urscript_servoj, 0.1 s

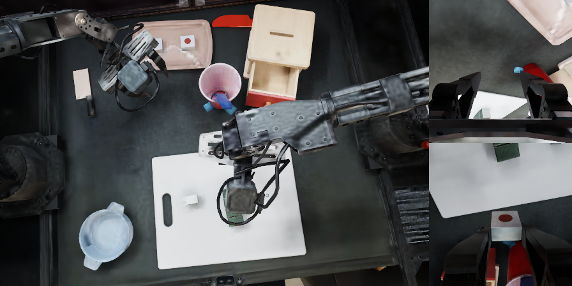R joints 4 12 4 0 74 -76, -30 -58 138, 0 -1 -100, 17 98 -1, 35. L joints 39 6 27 -34 49 116, 171 110 94, -21 -41 -89, 58 -79 22, 59. Camera -111 -7 714, 19 -1 -98, -12 -99 -1
servoj([0.0649, 0.2086, 0.0622, 0.0067, 1.2911, -1.3255]) # right
rq_move(111) # right
servoj([0.6808, 0.1110, 0.4746, -0.5977, 0.8594, 2.0276]) # left
rq_move(9) # left

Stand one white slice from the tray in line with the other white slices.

servoj([0.1090, 0.3101, -0.0549, 0.0061, 1.3054, -1.3094]) # right
rq_move(254) # right
servoj([0.8211, 0.1750, 0.4610, -0.7537, 0.8698, 2.1361]) # left
rq_move(6) # left
